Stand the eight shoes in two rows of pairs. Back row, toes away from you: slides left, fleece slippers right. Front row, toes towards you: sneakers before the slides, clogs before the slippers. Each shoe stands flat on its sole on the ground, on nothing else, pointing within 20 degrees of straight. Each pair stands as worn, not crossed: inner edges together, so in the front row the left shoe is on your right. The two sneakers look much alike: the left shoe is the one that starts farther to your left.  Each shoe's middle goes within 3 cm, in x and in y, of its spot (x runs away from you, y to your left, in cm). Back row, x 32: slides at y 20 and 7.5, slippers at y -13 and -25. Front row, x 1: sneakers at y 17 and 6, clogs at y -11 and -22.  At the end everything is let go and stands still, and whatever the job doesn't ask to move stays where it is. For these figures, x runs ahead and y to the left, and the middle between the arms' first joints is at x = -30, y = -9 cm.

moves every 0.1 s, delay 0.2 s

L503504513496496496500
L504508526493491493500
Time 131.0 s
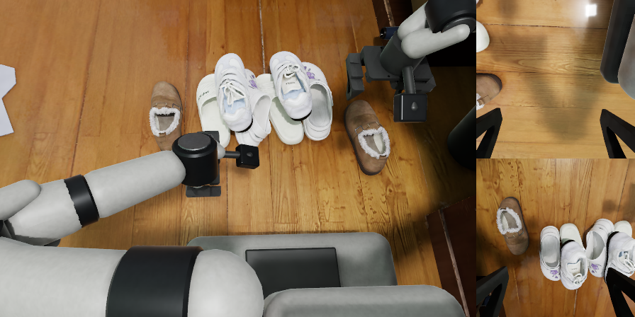C568 R563639334496600497400496497089e621583274 L483681310499600501505501400089e431594256

L509516544489483489460
L517523550484479484460
L522525559484475481469
L527526560484474481489
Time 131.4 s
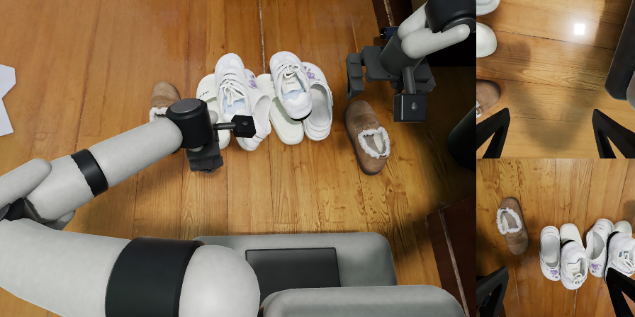C568 R563639334496600497400496497089e621583274 L485684329516598490526486404054e436604267

L530525557487474481500
L532521555491474481500
L526516542494479484500
L521513529496485488500
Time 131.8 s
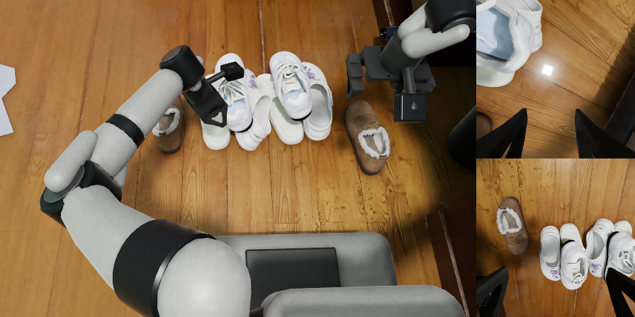C568 R563639334496600497400496497089e621583274 L493692356547587489552462424043e449619281

L512508513498493495500
L504504503
L499503499
L497503499
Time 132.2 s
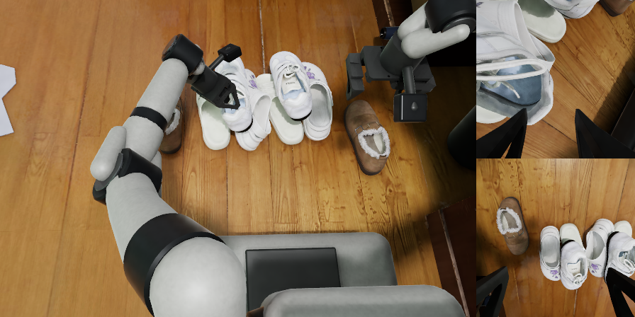C568 R563639334496600497400496497089e621583274 L498694364559581493557452433043e459625287

L497503499
L497503499
L498503499
L499502499
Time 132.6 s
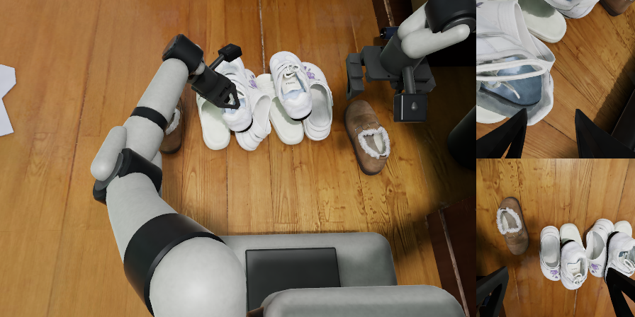C568 R563639334496600497400496497089e621583274 L498694364558581493557453433043e459625287

L499502499
hold
hold
hold
hold
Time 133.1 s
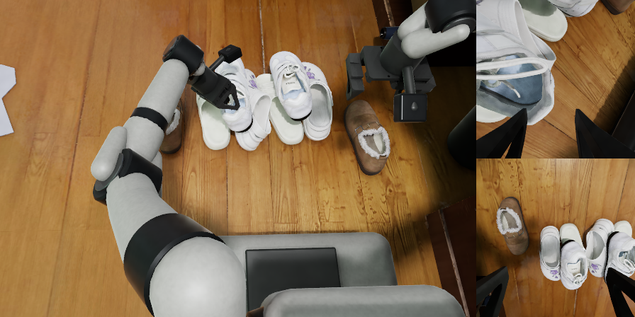C568 R563639334496600497400496497089e621583274 L498695364558581493558453433043e459626287

L503506500
L506513499500501499500
L512520498
L515525497
L517524497
L517521499
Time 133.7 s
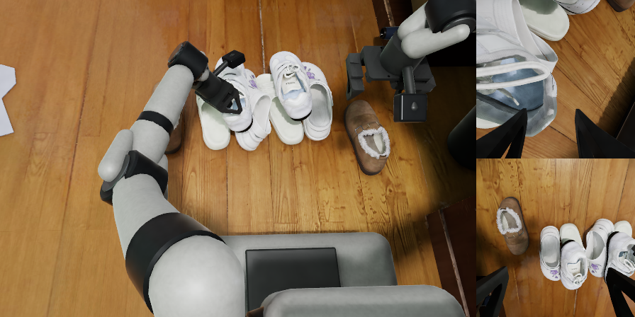C568 R563639334496600497400496497089e621583274 L500701363557582492557454432043e461628288

L513515500
L510511500
L505505501
L502501501
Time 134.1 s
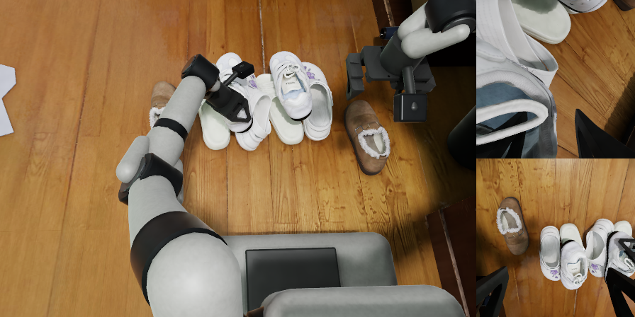C568 R563639334496600497400496497089e621583274 L507709362558581492557453432043e466632288

L500499501500500500460
L500499501500500500460
L500499501500500499472
L501498502500500499485
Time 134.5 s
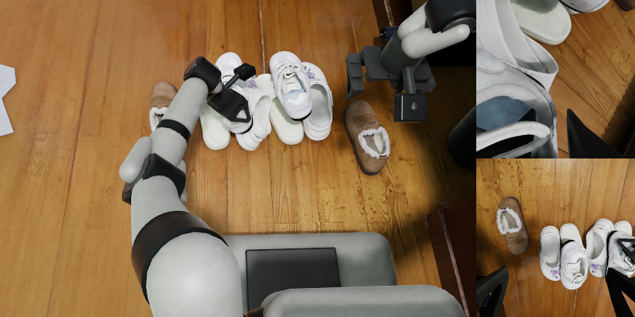C568 R563639334496600497400496497089e621583274 L507710362557581492557453432022e467632288

L501498502500500499485
L501498501500500499485
hold
hold
